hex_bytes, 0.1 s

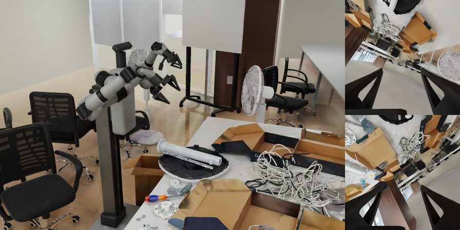R 3 435 1462, 74 66 -13, 57 -52 64, 89. L 51 395 2000, 75 61 -27, 2 38 92, 89. Camera 968, 0 34 94, 100 0 0

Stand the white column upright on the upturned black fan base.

7F481889C80181D7F3023800800800800800800035
